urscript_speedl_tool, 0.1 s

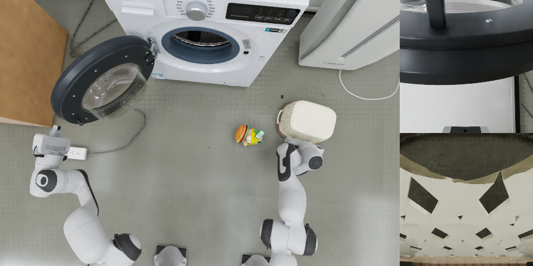R 592 1395 96, 13 89 43, 95 0 -30, 78. L -612 1015 126, 19 0 98, 1 100 -1, 0. Camera 1452, 0 99 10, 100 0 0

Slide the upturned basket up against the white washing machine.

speedl(in_tool([-0.052, -0.016, -0.135, 0.00, 0.00, 0.00]), a=5) # right
rq_move(0) # right
speedl(in_tool([0.008, 0.004, 0.075, 0.00, 0.00, 0.00]), a=5) # left
rq_move(255) # left
